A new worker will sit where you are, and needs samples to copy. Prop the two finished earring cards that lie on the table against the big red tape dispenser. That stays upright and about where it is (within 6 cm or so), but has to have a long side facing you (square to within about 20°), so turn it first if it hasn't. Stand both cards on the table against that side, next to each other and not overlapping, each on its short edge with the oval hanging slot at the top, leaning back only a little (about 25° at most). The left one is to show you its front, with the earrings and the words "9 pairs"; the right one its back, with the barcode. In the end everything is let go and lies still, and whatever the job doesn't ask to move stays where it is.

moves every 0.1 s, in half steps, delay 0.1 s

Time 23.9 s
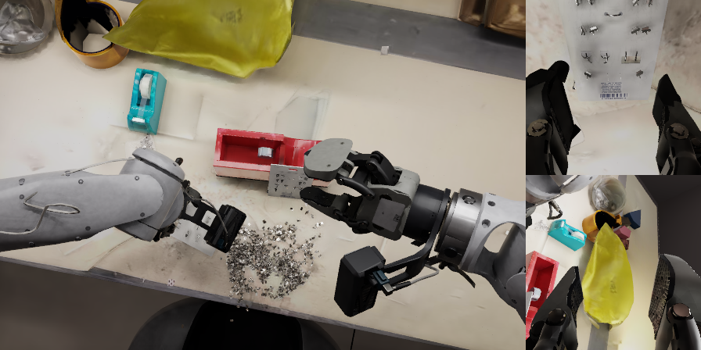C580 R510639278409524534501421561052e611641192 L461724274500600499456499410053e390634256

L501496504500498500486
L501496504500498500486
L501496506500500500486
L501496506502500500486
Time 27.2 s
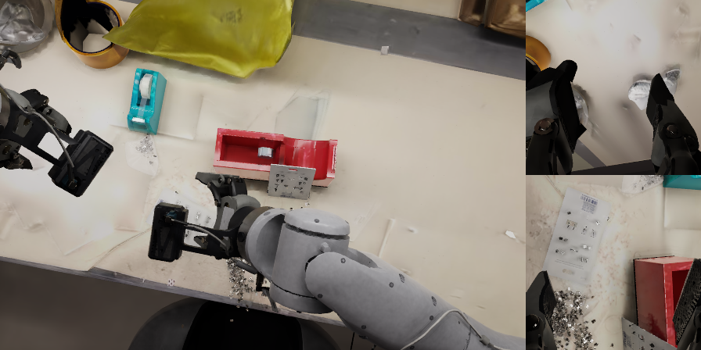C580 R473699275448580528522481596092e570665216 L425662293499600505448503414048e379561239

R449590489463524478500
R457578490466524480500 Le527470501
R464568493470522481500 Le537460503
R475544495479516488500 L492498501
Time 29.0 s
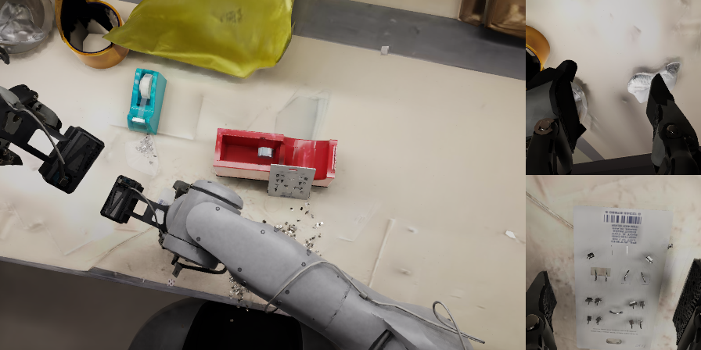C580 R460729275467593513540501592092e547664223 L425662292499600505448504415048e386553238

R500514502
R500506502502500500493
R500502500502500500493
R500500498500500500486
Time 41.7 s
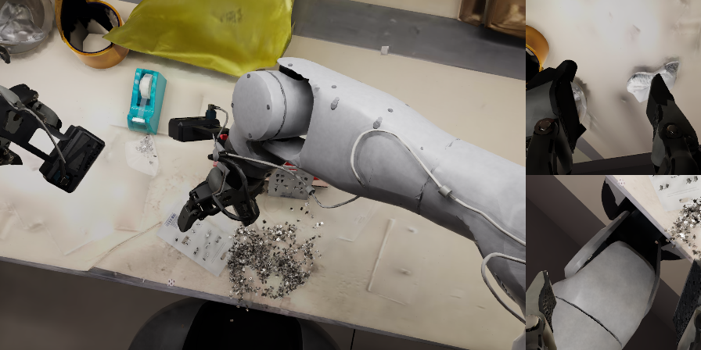C580 R477696267465584459576551540092e557608255 L425662292498600505448503414048e391549239

R464560482543458482500
R466564490545460479500e425506502
R465566496545460477500e422518496
R464560495539466478500
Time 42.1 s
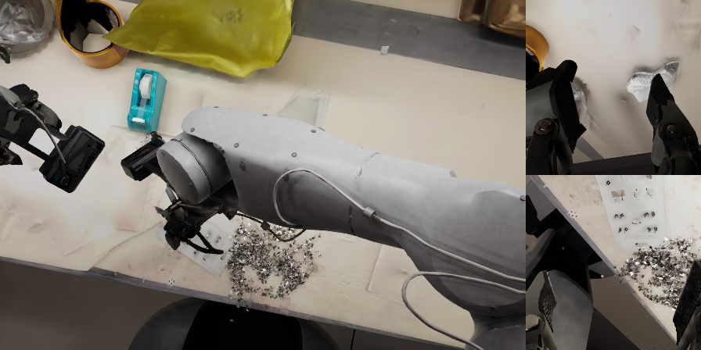C580 R472708268486597481567524570092e544607255 L425662292498600505448503414048e391549239

R469556498537472479500
R480540500526480485500
R486528499515488491500e474530491
R496514501507496495500e497528496
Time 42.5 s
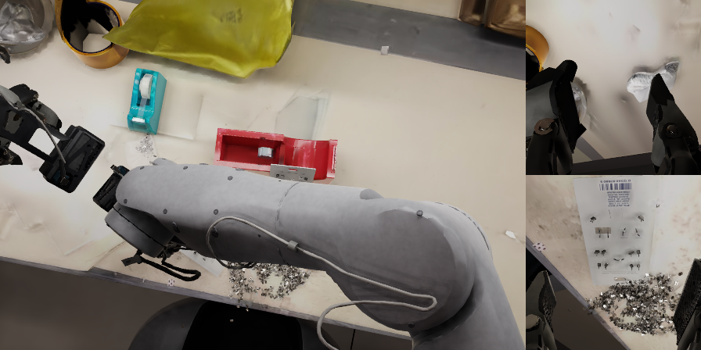C580 R467716270499600501557500582092e532610254 L425662292498600505448503414048e391549239

R496506491
hold
hold
hold
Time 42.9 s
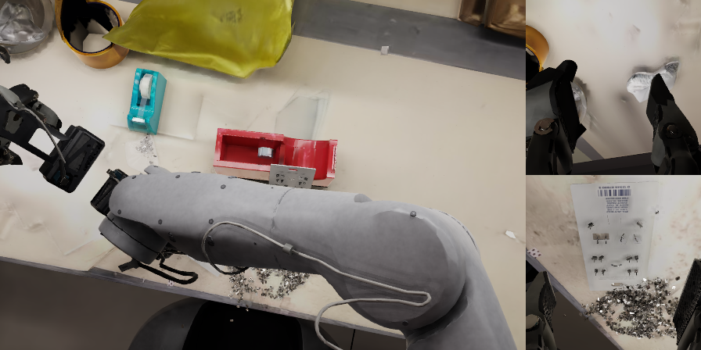C580 R467717269499600500557501582092e532614253 L425662292498600505448503414048e391549239

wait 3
R500512500
R500524498
R499546496
R497562493500496500500e499564486
R497554493e503566485
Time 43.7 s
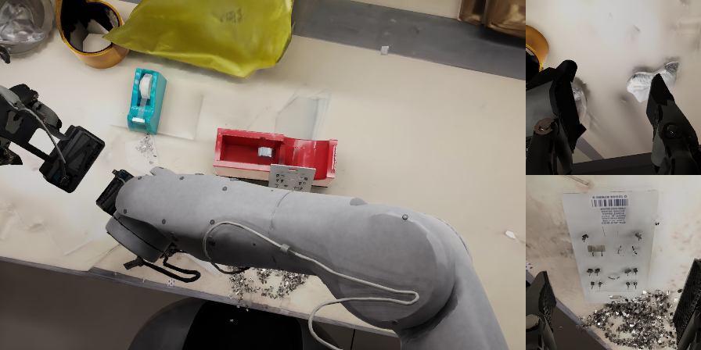C580 R467724270500600502556498583092e531618252 L425662292498600505448503414048e391549239

R495544485
R497526493
R499514496
R497506496500500502493
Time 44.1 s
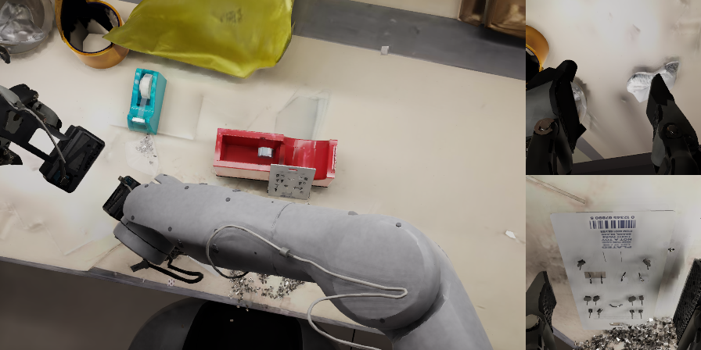C580 R467730268499600500557500582092e531626250 L425662292498600505448503414048e391549239

R498502498500500502493e506512497
R500500498500500500486e506512497
R499500496498500500486
R497500496500500500486
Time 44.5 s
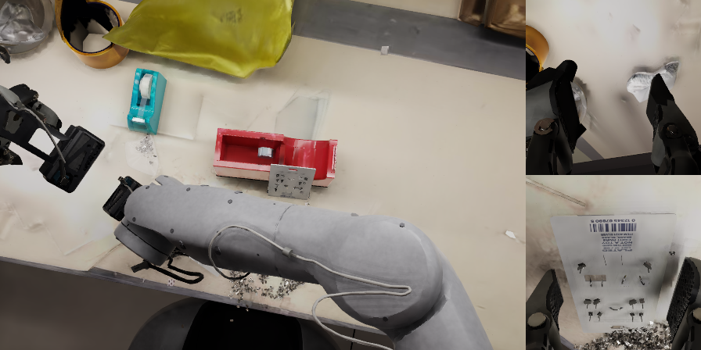C580 R467730268499600500557501582074e532627250 L425662292498600505448503414048e391549239

R500502500500500500486
R500502500500498500486
R502502500500500500486
R502502500500500500493
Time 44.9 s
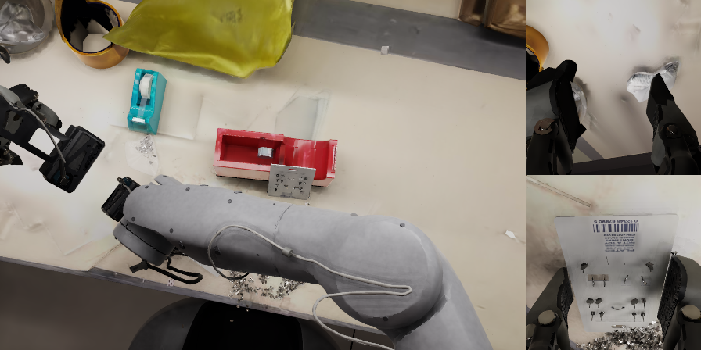C580 R466730268498600500557501582067e532627250 L425662292498600505448503414048e391549239

R502502500500500500493
R502498500500500500493
R502494500
R502474500
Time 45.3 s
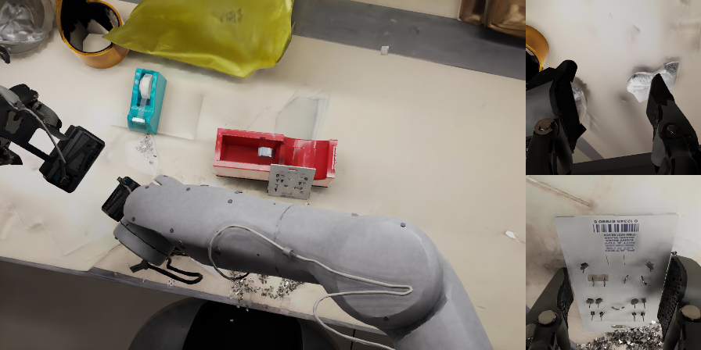C580 R467730268498600500557501582067e533627250 L425662292498600505448503414048e391549239

R500456500
R498458502e520494506
R498466502e519504503
R497484496
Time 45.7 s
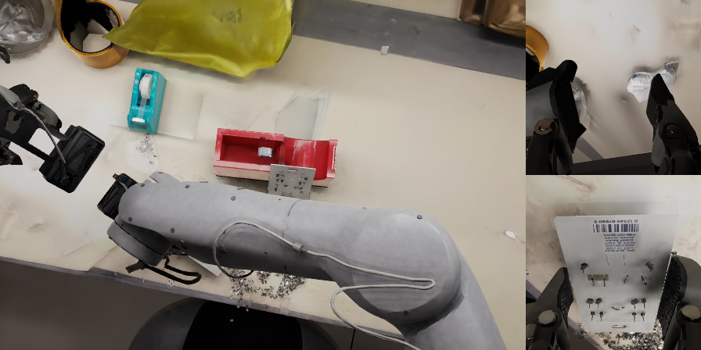C580 R467722268499600500557500582067e535625251 L425662292498600505448503414048e391549239

R497494496
hold
hold
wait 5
R502496500496502501506
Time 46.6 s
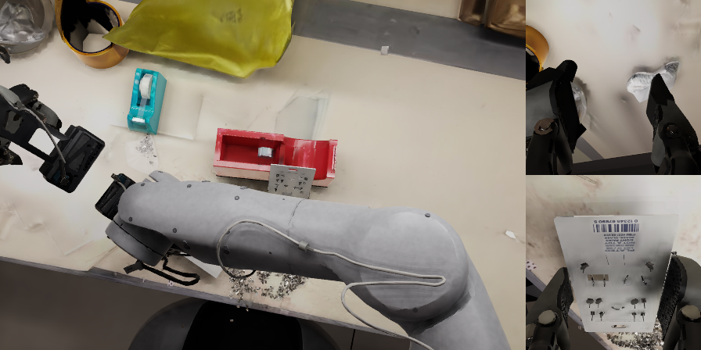C580 R467722268498600499557501582067e537625252 L425662292498600505448503414048e391549239

R504492499493504503500
R507482503485508507500
R511474504479512510500 Le535476500
R514464508472520513500e545512502 L506496497502504502500e546468497
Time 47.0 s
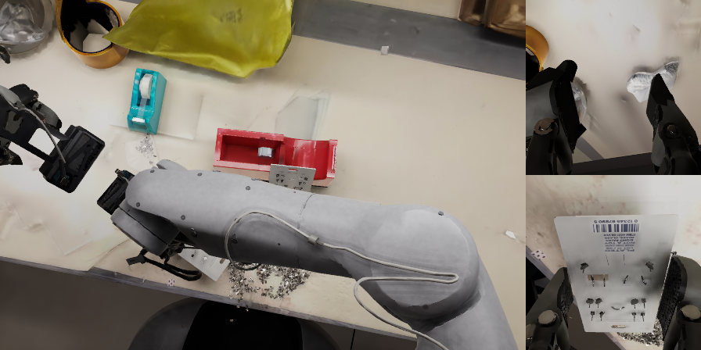C580 R468718267494599490560512579067e540626252 L426662293500600505448504414048e393547238

R520456508465524517500e551516501 L505492495505508505500
R522450508457528520500 L526484489507514505500
R525446514455532521500 L542476486511518506500e541468480
R526444519457534518500 L556468481511520506500e552462474
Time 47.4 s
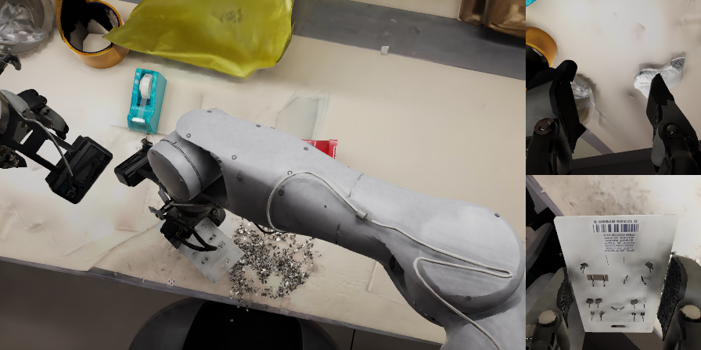C580 R472708268477590464569542559067e549627252 L430659291497599511441507420048e400542236

R528442519457534518500 L557466477509520506500
R526442521456534516500 L561464480511520504500
R529442523458534516500e528496499 L563464480511518504500
R528442527460536514500e528492499 L563466480511516504500
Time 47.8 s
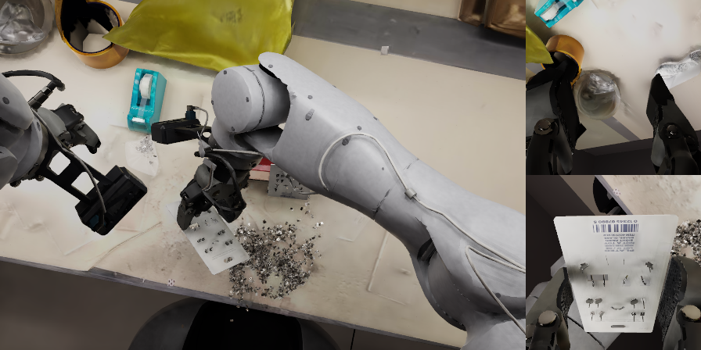C580 R477693271452567444572567519067e557629251 L444652286495598519430510430048e410535230

R533444533461536509500 L563466480509516504500
R529444533461538509500 L563466480509516502500
R526446532459538510500 L564468482509516502500
R527450534460538505500e529476503 L563470480509516502500e540484466
